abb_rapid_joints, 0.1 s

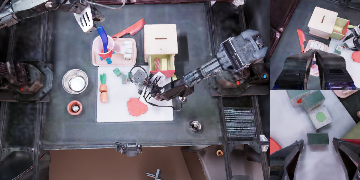R joints 20 15 29 -50 44 92, -30 -65 38, 43 35 -83, 78 -60 15, 52. L joints 20 -17 6 1 62 -1, 135 93 347, 21 -59 -78, -94 -33 0, 0. Camera -307 -7 1070, 24 -1 -97, -3 -100 1
T_ROB_R: MoveAbsJ [20.3,15.1,29.4,-50.4,44.3,92.2], vmax, fine, tool0;
T_ROB_R: g_MoveTo 52.4;
T_ROB_L: MoveAbsJ [20.1,-16.7,6.4,1.2,61.8,-1.0], vmax, fine, tool0;
T_ROB_L: g_MoveTo 0.0;

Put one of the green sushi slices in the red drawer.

T_ROB_R: MoveAbsJ [19.7,16.0,29.6,-51.4,43.3,93.1], vmax, fine, tool0;
T_ROB_R: g_MoveTo 38.3;
